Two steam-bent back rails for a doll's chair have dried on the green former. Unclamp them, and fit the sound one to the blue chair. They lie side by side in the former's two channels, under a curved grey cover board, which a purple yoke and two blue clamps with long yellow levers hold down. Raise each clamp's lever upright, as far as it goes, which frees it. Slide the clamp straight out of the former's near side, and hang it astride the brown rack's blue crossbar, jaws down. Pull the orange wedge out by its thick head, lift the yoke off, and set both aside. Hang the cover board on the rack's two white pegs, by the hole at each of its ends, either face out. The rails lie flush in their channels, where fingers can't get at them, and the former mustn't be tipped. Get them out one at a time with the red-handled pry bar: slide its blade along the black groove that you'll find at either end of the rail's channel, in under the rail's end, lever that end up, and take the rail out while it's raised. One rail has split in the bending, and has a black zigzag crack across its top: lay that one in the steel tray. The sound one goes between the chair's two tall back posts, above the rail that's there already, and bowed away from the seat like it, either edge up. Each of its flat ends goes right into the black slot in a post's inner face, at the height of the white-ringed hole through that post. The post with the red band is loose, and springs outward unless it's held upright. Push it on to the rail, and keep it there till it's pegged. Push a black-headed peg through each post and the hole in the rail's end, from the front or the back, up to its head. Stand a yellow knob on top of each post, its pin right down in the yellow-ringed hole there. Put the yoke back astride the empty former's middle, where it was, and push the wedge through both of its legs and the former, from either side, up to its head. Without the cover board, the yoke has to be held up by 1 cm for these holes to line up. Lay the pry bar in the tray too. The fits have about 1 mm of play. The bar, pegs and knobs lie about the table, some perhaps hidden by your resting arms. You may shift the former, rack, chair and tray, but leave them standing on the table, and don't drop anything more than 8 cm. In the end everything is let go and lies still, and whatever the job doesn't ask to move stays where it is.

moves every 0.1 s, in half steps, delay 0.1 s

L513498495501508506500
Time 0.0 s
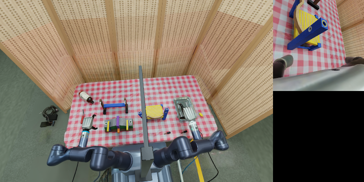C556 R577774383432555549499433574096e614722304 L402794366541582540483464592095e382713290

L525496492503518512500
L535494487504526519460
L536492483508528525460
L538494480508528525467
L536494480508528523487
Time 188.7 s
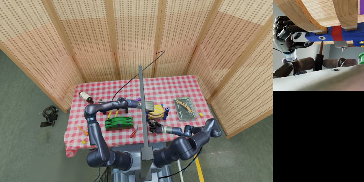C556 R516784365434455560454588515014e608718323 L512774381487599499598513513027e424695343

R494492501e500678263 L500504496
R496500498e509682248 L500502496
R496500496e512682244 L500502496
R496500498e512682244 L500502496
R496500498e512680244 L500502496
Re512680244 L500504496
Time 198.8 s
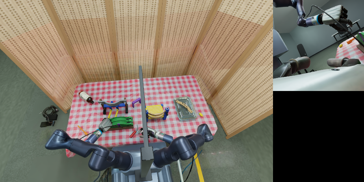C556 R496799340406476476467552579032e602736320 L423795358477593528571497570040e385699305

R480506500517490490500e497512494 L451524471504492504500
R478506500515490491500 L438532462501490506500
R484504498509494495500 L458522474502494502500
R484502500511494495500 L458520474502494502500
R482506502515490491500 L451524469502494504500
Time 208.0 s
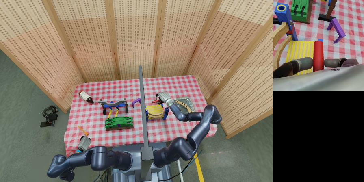C556 R535774405437577502483484597018e601695333 L377815330458587528555500583040e384720278

R553530511497520506490
R569538513497524506490
R544526506498516504490
R544526502498516504490
R552532503497520506490e518536478
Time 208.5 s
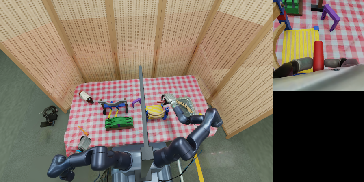C556 R547781408434575510498485599018e604701331 L377815330458587528555500583040e384720278

R568542503497524506490e521542474
R544526500498516504490
R542526498498514504490
R553532497497520506490
R567542495496524504490
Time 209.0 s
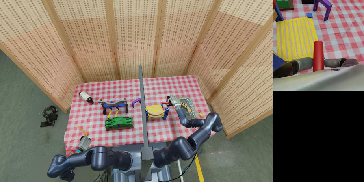C556 R559788408433572520515487598018e607708327 L377815330458587528555500583040e384720278

R543528494496516502490
R543526492498516504490
R553532491498518504490e511530475
R568542487496522504490
R541526490496516504490
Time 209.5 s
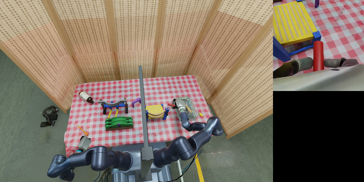C556 R573797407435571529532490594018e609714323 L377815330458587528555500583040e384720278

R541526488496516504490
R552530487498518504490
R566540481496524504490
R542526486496516502490
R542526484496514502490
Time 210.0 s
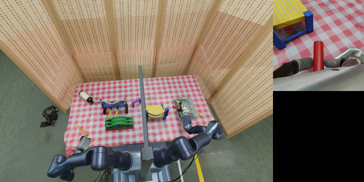C556 R585804403438570537546495588018e610719318 L377815330458587528555500583040e384720278

R548528483496516502490
R552530479496518502490e505522474
R538524484498514502490e504522476
R525516488498510502490
R519512490498508502490
